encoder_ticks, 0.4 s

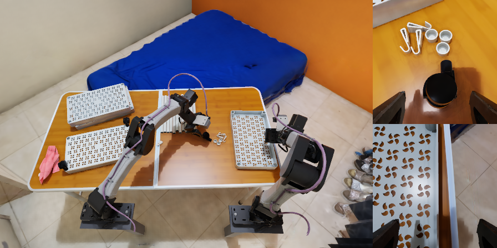R joints -26 98 49 -8 -15 -22, 367 -443 65, 58 1 -81, 0 -100 -1, 70. L joints -34 158 142 -63 44 77, 390 -101 47, -28 -65 -70, -90 43 -4, 59. Camera -137 -37 947, 53 2 -85, 2 -100 -1
1747,3164,2602,1952,1874,1801,70,1656,3848,3663,1333,2552,2929,59

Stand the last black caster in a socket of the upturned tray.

1747,3164,2602,1952,1874,1801,69,1641,3869,3640,1378,2547,2900,60
